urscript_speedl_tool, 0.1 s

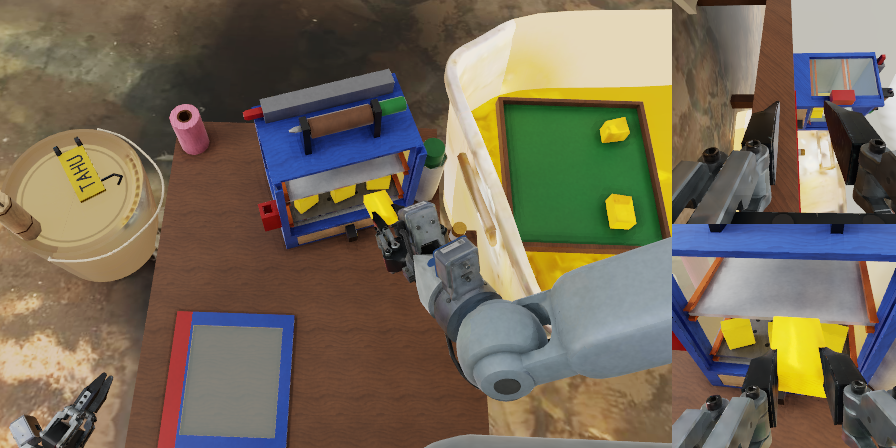R 67 775 359, -37 50 78, 90 -1 43, 26. L -370 966 146, 48 0 88, 0 -100 0, 29. Camera 969, 0 92 40, 100 0 0

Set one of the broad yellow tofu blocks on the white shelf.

speedl(in_tool([0.057, -0.182, 0.109, 0.00, 0.00, 0.00]), a=5) # right
rq_move(193) # right
speedl(in_tool([0.000, 0.000, 0.000, 0.00, 0.00, 0.00]), a=5) # left
rq_move(180) # left
